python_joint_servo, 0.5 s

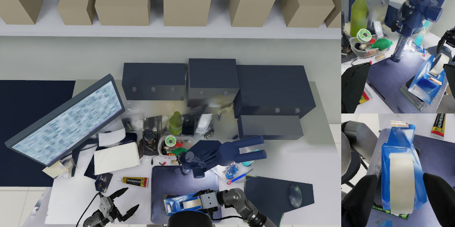R joints -3 -59 13 -43 14 19 66, 129 -59 139, -13 79 -60, 98 20 6, 51. L joints 48 60 16 -14 -70 -19 -63, 144 202 195, 60 -80 -9, -74 -59 32, 82. Camera 59 59 1129, 43 -1 -90, 0 -100 1
right.servo_j([-0.058, -1.028, 0.219, -0.748, 0.249, 0.338, 1.157])
right.gripper.move(0.051)
left.servo_j([0.835, 1.040, 0.282, -0.237, -1.222, -0.331, -1.102])
left.gripper.move(0.082)

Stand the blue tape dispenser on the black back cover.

right.servo_j([0.117, -1.134, -0.170, -0.671, 0.466, 0.176, 1.344])
right.gripper.move(0.052)
